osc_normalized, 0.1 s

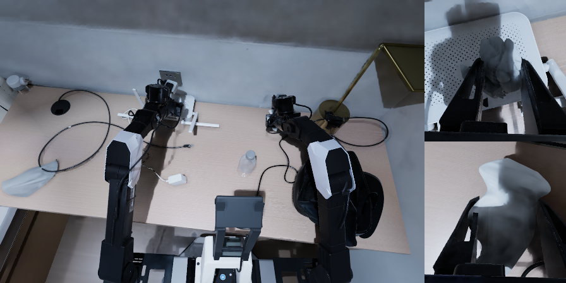R 562 -213 61, 63 1 -78, 4 -100 2, 48. L 609 196 99, 72 -27 -64, -36 -93 0, 28. Camera 37 48 902, 44 0 -90, 1 -100 1

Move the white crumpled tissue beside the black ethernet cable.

[-0.070, 0.145, 0.048, -0.003, 0.026, 0.039, 0.20, 0.018, -0.024, -0.020, 0.000, 0.000, 0.000, 0.58]
